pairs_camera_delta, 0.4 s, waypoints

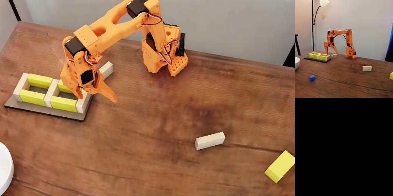R -125 -1 754, -2 54 84, -98 -18 9, 69. Camera 700, 0 -54 -84

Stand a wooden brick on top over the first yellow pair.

position x=+111 y=+69 z=-38 rotation rx=-4.4 ry=-8.6 rz=-9.3 grip=+1
